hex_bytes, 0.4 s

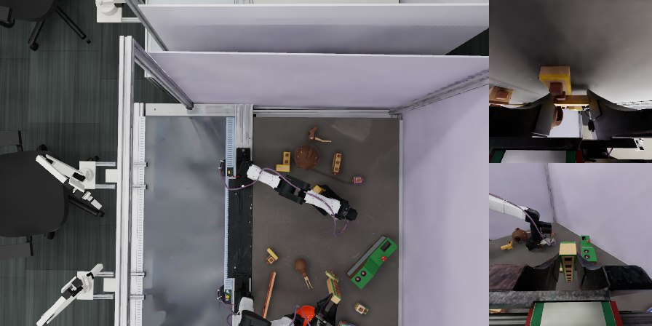R 335 1750 -539, 61 -17 78, 79 3 -61, 31. L 297 1996 -105, -18 97 17, -66 0 -75, 63. Camera 2009, -3 100 2, 100 3 0

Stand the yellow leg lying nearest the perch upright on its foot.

800800800800800800FFF7F88027CB801805800C0B
